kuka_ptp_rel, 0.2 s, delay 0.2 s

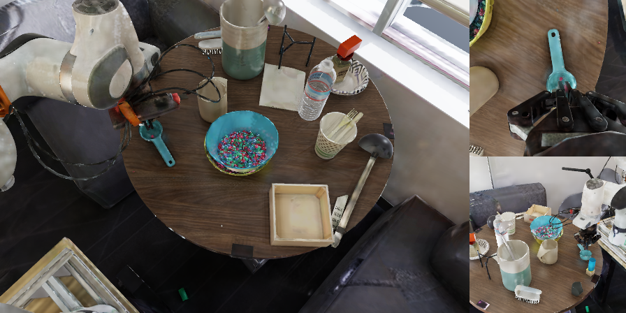R joints 22 -7 1 -125 -1 117 -39, 464 196 69, -1 -1 -100, -89 45 1, 7. Camera 274 -234 733, 35 27 -90, 63 -78 1

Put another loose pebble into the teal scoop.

PTP_REL {A1 -0.06, A2 0.12, A3 0.04, A4 0.17, A5 0.12, A6 -0.19, A7 0.11}
GRIP(0.0)
